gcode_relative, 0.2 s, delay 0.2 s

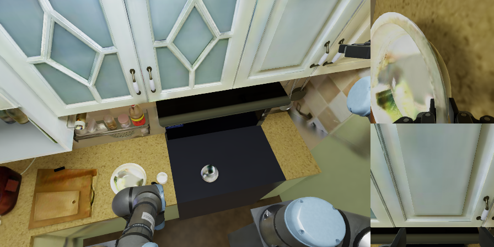R 377 -526 1195, 84 2 -55, 1 -100 -1, 88. L 432 265 86, 54 46 -70, -54 -44 -71, 20. Camera -2 26 1561, 52 -11 -85, -20 -98 0

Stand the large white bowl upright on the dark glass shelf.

T2 G91 G1 X10.9 Y-7.5 Z13.0 A0.0 B0.0 C0.0 S0.4
